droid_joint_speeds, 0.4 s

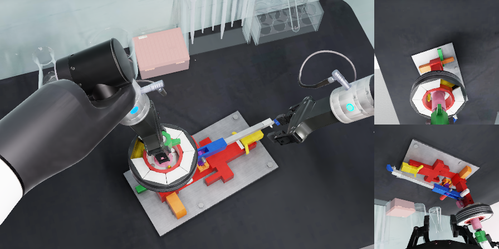R joints 118 61 -125 -100 -87 -43 -22, 457 -167 226, 24 52 -82, -75 64 18, 36. L joints -123 19 129 -78 109 -33 54, 467 44 258, 0 -28 -96, 100 0 -1, 30. Camera 93 86 1089, 42 -10 -90, -23 -97 0

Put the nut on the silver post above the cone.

[0.00, 0.00, 0.00, 0.00, 0.00, 0.00, 0.00, 0.51, 0.10, -0.14, 0.06, 0.29, 0.37, 0.73, 0.45, 1.00]
